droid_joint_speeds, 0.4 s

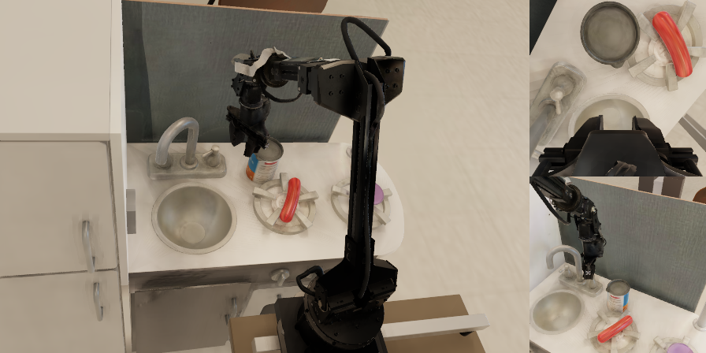R joints 11 32 7 0 58 67, 345 65 143, -12 -5 -99, -82 -56 12, 31. Camera -196 252 768, 58 -26 -77, -17 -97 20

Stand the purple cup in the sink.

[-0.69, 0.32, -0.28, -0.27, 0.24, -0.26, 0.47]
